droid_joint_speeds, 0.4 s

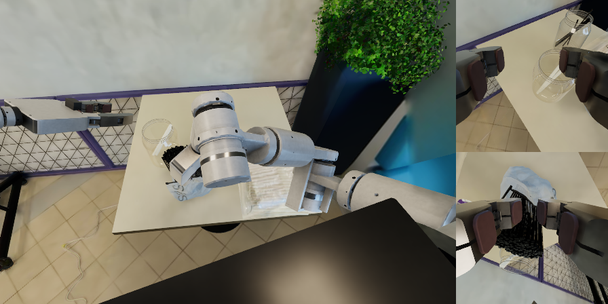R joints 148 -106 25 99 34 -118 53, 464 -27 183, 35 12 -93, -48 87 -7, 35. L joints -125 -67 123 -104 -50 66 8, 733 167 283, 51 -62 -59, -78 -63 -1, 100. Torso joints 345. Base. Head -19 55. Camera 57 -21 820, 57 -19 -80, -32 -95 0

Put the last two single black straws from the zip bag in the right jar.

[0.01, 0.04, -0.02, 0.02, 0.02, 0.03, 0.01, 0.83, 0.00, 0.00, 0.00, 0.00, 0.00, 0.00, 0.00, 0.02, 0.000, 0.000, 0.000, 0.000, 0.00, 0.00]
